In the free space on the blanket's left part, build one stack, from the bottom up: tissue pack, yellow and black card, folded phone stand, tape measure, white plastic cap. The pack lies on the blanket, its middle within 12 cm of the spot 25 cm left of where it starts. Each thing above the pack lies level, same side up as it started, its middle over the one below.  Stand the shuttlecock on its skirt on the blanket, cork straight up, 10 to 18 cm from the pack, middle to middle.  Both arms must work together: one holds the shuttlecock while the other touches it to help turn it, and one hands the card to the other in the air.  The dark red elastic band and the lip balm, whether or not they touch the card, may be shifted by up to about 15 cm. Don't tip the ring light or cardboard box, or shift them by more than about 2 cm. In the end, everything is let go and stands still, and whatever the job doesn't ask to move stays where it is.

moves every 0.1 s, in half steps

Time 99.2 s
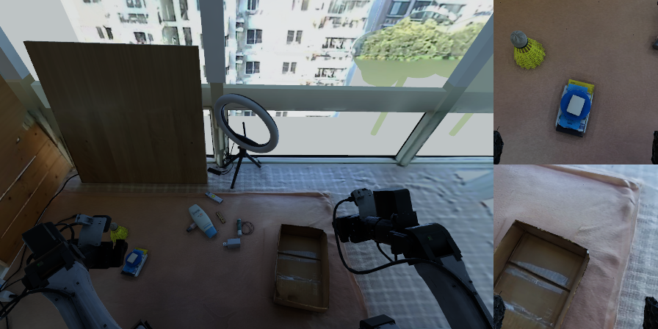C547 R579658343482579559597503525090 L408671326499579561600500502094

R500500500500500500508
L498504499
hold
hold
hold
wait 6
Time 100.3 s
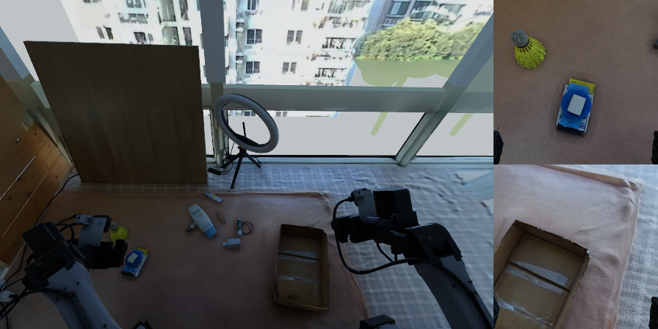C547 R579658343482579559597503525094 L408671326498580560600500502094

hold
hold
hold
hold
hold
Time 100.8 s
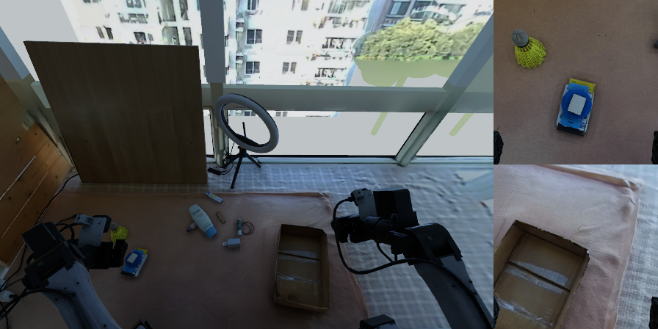C547 R579658343482579559597503525094 L408671326498580560600500502094

hold
hold
hold
hold
hold
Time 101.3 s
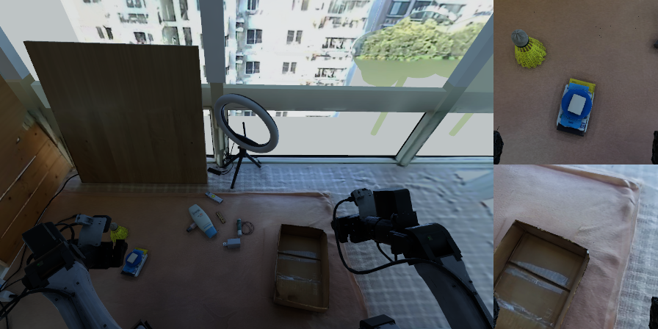C547 R579658343482579559597503525094 L408671326498580560600500502094

done
